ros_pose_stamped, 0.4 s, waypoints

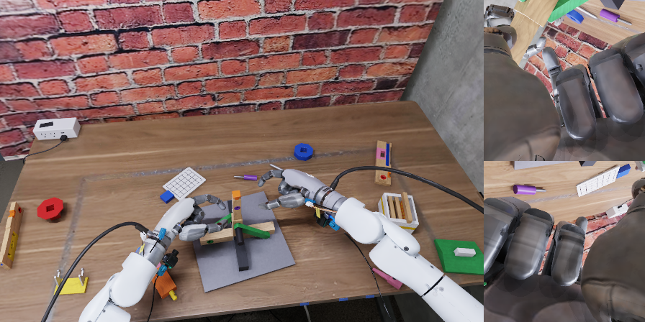R 536 -70 127, 9 72 -69, -99 16 4, 58, tips -65 -132 232, -62 -200 233, -26 -147 132, -5 -150 127, 11 -158 120. L 490 46 133, 2 -87 -50, 100 2 0, 31, tips -74 148 217, -72 188 217, -34 149 119, -14 153 120, 4 157 115. Camera 41 66 873, 64 -10 -76, -15 -99 0
right_pose: {position: {x: 0.5362, y: -0.0697, z: 0.1267}, orientation: {x: -0.590, y: 0.705, z: 0.270, w: 0.287}}
right_gripper: {position: 0.0581}
right_thumb: {thumb_x: -0.0651, thumb_y: -0.1316, thumb_z: 0.2324}
right_index: {index_x: -0.0616, index_y: -0.2003, index_z: 0.2329}
right_middle: {middle_x: -0.0262, middle_y: -0.1472, middle_z: 0.1325}
right_ring: {ring_x: -0.0051, ring_y: -0.1500, ring_z: 0.1270}
right_little: {little_x: 0.0114, little_y: -0.1582, little_z: 0.1204}
left_pose: {position: {x: 0.4900, y: 0.0459, z: 0.1330}, orientation: {x: 0.604, y: 0.620, z: -0.351, w: 0.357}}
left_gripper: {position: 0.0314}
left_thumb: {thumb_x: -0.0739, thumb_y: 0.1475, thumb_z: 0.2167}
left_index: {index_x: -0.0723, index_y: 0.1876, index_z: 0.2170}
left_middle: {middle_x: -0.0338, middle_y: 0.1493, middle_z: 0.1194}
left_ring: {ring_x: -0.0143, ring_y: 0.1531, ring_z: 0.1195}
left_little: {little_x: 0.0038, little_y: 0.1571, little_z: 0.1147}

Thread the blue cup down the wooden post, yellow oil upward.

right_pose: {position: {x: 0.6410, y: -0.1564, z: 0.0928}, orientation: {x: -0.445, y: 0.853, z: 0.159, w: 0.219}}
right_gripper: {position: 0.0791}
right_thumb: {thumb_x: -0.0688, thumb_y: -0.1230, thumb_z: 0.2319}
right_index: {index_x: -0.0661, index_y: -0.2114, index_z: 0.2323}
right_middle: {middle_x: -0.0262, middle_y: -0.1472, middle_z: 0.1324}
right_ring: {ring_x: -0.0051, ring_y: -0.1499, ring_z: 0.1271}
left_gripper: {position: 0.0344}
left_thumb: {thumb_x: -0.0735, thumb_y: 0.1484, thumb_z: 0.2165}
left_index: {index_x: -0.0719, index_y: 0.1867, index_z: 0.2168}
left_middle: {middle_x: -0.0338, middle_y: 0.1492, middle_z: 0.1195}
left_little: {little_x: 0.0038, little_y: 0.1572, little_z: 0.1146}
